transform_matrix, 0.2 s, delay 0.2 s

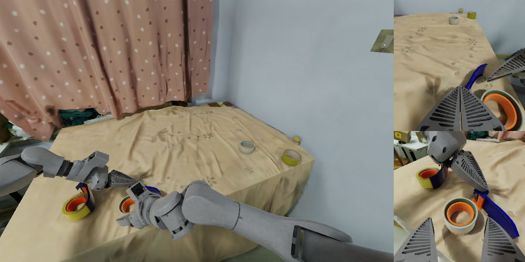R 403 276 53, 44 58 -68, 80 -61 0, 118. L 513 311 73, 29 -69 -66, -92 -39 0, 0. Base. Camera 48 25 645, 84 0 -55, 0 -100 -1
right matrix: 0.414 0.795 0.442 0.403 0.541 -0.606 0.583 0.276 0.732 -0.003 -0.681 0.053; gripper: 0.118
left matrix: 0.256 -0.921 0.293 0.513 -0.609 -0.389 -0.691 0.311 0.750 -0.001 -0.661 0.073; gripper: 0.000
base: 0.000 0.000 0.000

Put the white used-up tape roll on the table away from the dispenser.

right matrix: 0.415 0.795 0.442 0.413 0.541 -0.607 0.583 0.288 0.732 -0.002 -0.682 0.038; gripper: 0.120
left matrix: 0.264 -0.920 0.291 0.511 -0.614 -0.393 -0.684 0.314 0.743 0.002 -0.669 0.069
